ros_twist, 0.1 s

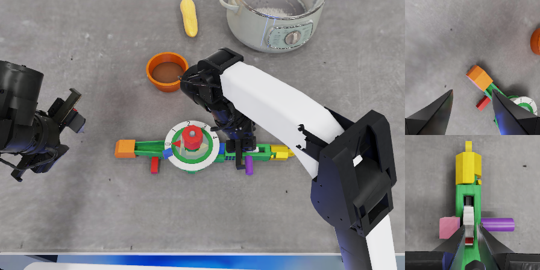R 320 -97 62, 0 -38 -93, -100 0 1, 11. L 272 233 163, 41 -13 -90, 71 -58 40, 40. Camera 4 -1 706, 46 0 -89, 3 -100 2

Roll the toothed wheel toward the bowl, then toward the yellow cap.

right_twist: {linear: {x: -0.002, y: -0.037, z: 0.001}, angular: {x: 0.00, y: 0.00, z: 0.00}}
right_gripper: {position: 0.010}
left_twist: {linear: {x: 0.000, y: 0.000, z: 0.000}, angular: {x: 0.00, y: 0.00, z: 0.00}}
left_gripper: {position: 0.041}
